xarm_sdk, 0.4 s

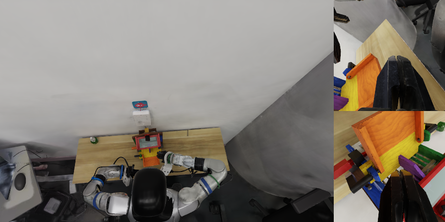R 235 -15 184, 27 60 -75, 5 77 64, 0. L 139 66 153, -4 -97 -26, -69 21 -69, 0. Camera 30 -40 1205, 43 -2 -90, -1 -100 2
right.set_servo_cartesian([234.7, -14.7, 184.0, 139.5, 10.3, 167.5])
right.set_gripper_position(0)
left.set_servo_cartesian([139.2, 65.9, 153.2, -110.4, -42.6, -168.4])
left.set_gripper_position(0)

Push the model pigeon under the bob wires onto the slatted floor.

right.set_servo_cartesian([223.9, -21.6, 191.0, 134.0, 7.8, 168.4])
left.set_servo_cartesian([143.0, 46.4, 118.8, -94.8, -61.9, -148.4])
